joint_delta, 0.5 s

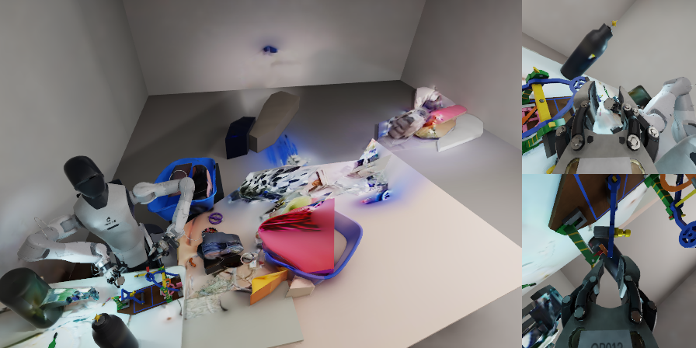R joints -148 72 124 -135 -75 2 67, 418 -61 191, 84 25 -49, 14 75 64, 23. L joints 13 -13 21 -118 -25 -31 24, 439 157 331, 64 -75 17, -57 -31 76, 35. Camera 1532 217 1658, -66 42 -62, 53 85 0

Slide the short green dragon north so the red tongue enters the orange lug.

R519490502465506499515501 L500500500500500500500501
